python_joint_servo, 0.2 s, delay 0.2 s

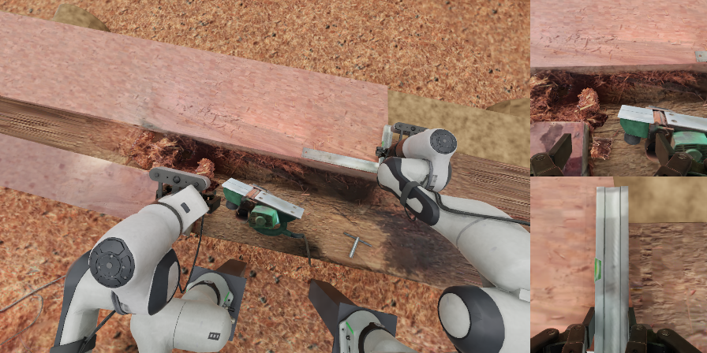R joints 0 28 4 -110 -7 149 9, 678 -260 105, 20 -2 -98, 0 -100 2, 35. L joints 4 -65 5 -163 2 125 7, 346 352 380, 47 0 -88, 0 -100 0, 88. Camera 277 147 1053, 21 5 -98, 23 -97 0
right.servo_j([-0.006, 0.487, 0.067, -1.927, -0.120, 2.595, 0.155])
right.gripper.move(0.035)
left.servo_j([0.069, -1.138, 0.086, -2.843, 0.027, 2.177, 0.118])
left.gripper.move(0.088)

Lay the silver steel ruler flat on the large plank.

right.servo_j([-0.029, 0.515, 0.094, -1.903, -0.093, 2.611, 0.109])
right.gripper.move(0.000)
